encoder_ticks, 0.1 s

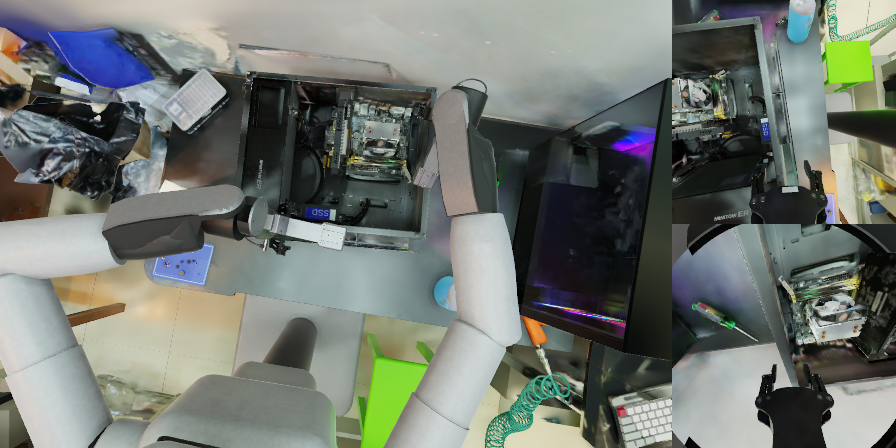R joints 84 22 -85 -34 -52 -60 44, 664 -251 178, 34 -1 -94, 15 99 4, 49. L joints -93 33 96 -107 -40 65 -52, 360 23 198, 0 -18 -98, -100 5 0, 70. Camera 338 -84 1028, 6 1 -100, 16 -99 0
3003,2303,1083,1659,1454,1362,2548,49,993,2424,3140,835,1591,2784,1456,70

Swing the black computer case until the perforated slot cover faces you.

3002,2304,1082,1660,1451,1363,2544,49,999,2422,3144,837,1593,2780,1461,70
